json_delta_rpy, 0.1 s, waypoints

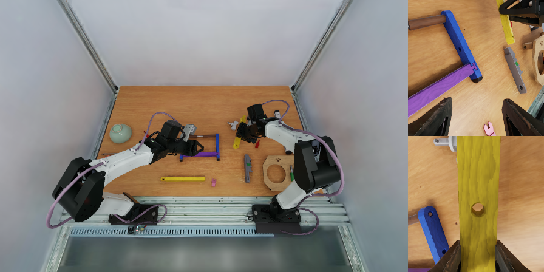R 355 -175 72, 33 30 -90, -30 -86 -40, 26. L 261 30 131, 27 -72 -64, -44 -68 58, 46. Camera -107 4 858, 51 0 -86, 0 -100 0

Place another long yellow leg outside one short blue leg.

{"right": {"position": {"x": 8.1, "y": 49.7, "z": 25.9}, "rotation": {"roll": 11.5, "pitch": -5.9, "yaw": 2.2}, "grip": 0.00}, "left": {"position": {"x": 21.7, "y": -20.6, "z": 10.5}, "rotation": {"roll": -0.3, "pitch": 3.8, "yaw": 10.5}}}
